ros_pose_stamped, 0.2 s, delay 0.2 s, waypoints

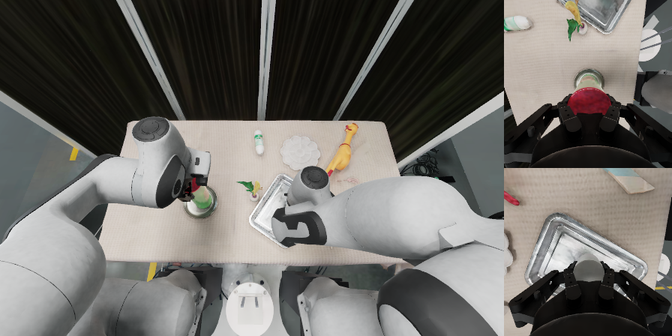R 303 -139 38, -2 1 -100, -100 4 2, 47. L 327 213 194, -1 0 -100, -100 -1 1, 66. Camera 103 6 882, 40 2 -92, 5 -100 0
right_pose: {position: {x: 0.3032, y: -0.1389, z: 0.0383}, orientation: {x: 0.694, y: -0.720, z: -0.007, w: 0.004}}
right_gripper: {position: 0.0475}
left_pose: {position: {x: 0.3270, y: 0.2125, z: 0.1938}, orientation: {x: 0.710, y: -0.704, z: -0.006, w: 0.005}}
left_gripper: {position: 0.0659}

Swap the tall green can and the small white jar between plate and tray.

right_pose: {position: {x: 0.2669, y: -0.0536, z: 0.1111}, orientation: {x: 0.703, y: -0.711, z: -0.002, w: 0.002}}
right_gripper: {position: 0.0079}
left_pose: {position: {x: 0.3190, y: 0.3310, z: 0.2504}, orientation: {x: 0.707, y: -0.708, z: -0.006, w: -0.001}}
left_gripper: {position: 0.0259}
